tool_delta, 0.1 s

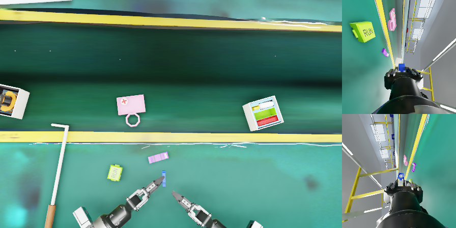R 58 748 -131, -75 17 63, 3 97 -23, 31. L 16 757 -91, 75 17 63, 1 -97 26, 30. Camera 868, 6 99 13, 100 -6 0

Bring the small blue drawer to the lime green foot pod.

R489496502500500505499 L499500500500500500470
